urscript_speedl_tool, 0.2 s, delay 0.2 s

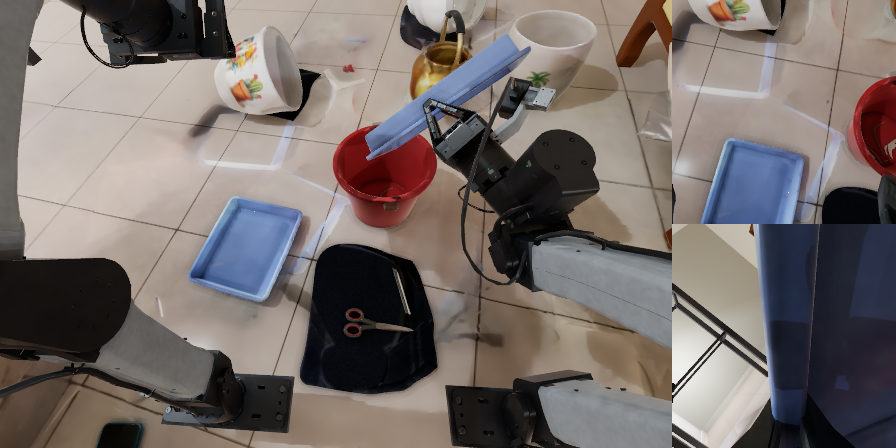R 115 307 374, -49 -16 86, 50 76 43, 10. L -213 217 417, 3 76 65, 100 0 -5, 98. Camera 712, -8 85 52, 100 9 0

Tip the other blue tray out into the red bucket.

speedl(in_tool([0.072, -0.031, -0.011, -0.14, -0.35, -0.03]), a=5) # right
rq_move(255) # right
speedl(in_tool([0.000, 0.000, 0.000, 0.00, 0.00, 0.00]), a=5) # left
rq_move(0) # left
